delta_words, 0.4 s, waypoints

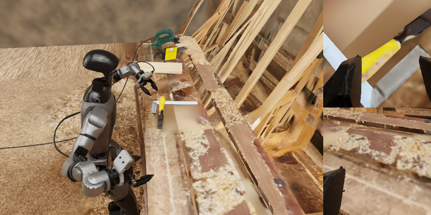R -58 618 499, 80 24 56, 56 7 -83, 80. L -48 713 1116, 65 60 -46, -66 16 -73, 50. Camera 829, 0 59 80, 100 0 0

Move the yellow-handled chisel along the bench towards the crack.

L right 41 down 35 tipaway 16 cw 20 tipleft 9 close 1
